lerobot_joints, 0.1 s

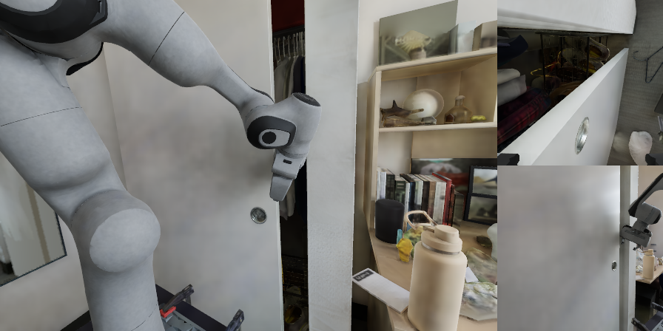R joints -12 -19 -19 -145 31 128 73, 409 -162 312, 31 40 -86, -91 -14 -40, 78. Camera -158 -408 490, 83 53 -17, 52 -85 -6
{"j1.pos": -11.9, "j2.pos": -18.8, "j3.pos": -18.7, "j4.pos": -145.4, "j5.pos": 31.1, "j6.pos": 127.8, "j7.pos": 72.7, "grip.pos": 100}

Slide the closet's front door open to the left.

{"j1.pos": -11.0, "j2.pos": -16.4, "j3.pos": -18.2, "j4.pos": -143.6, "j5.pos": 33.0, "j6.pos": 128.5, "j7.pos": 74.2, "grip.pos": 100}
